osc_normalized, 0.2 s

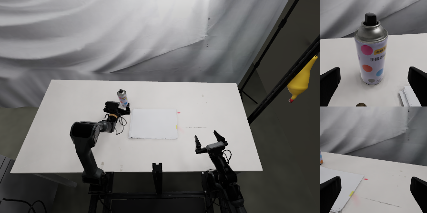R 188 -254 197, 96 24 -12, 24 -97 1, 100. L 455 239 103, 92 -12 -36, -13 -99 -1, 100. Camera -172 -18 1039, 54 0 -84, -1 -100 -1

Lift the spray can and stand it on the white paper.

[0.000, 0.000, 0.000, 0.000, 0.000, 0.000, -1.00, 0.003, -0.002, 0.002, 0.000, 0.000, 0.000, -1.00]
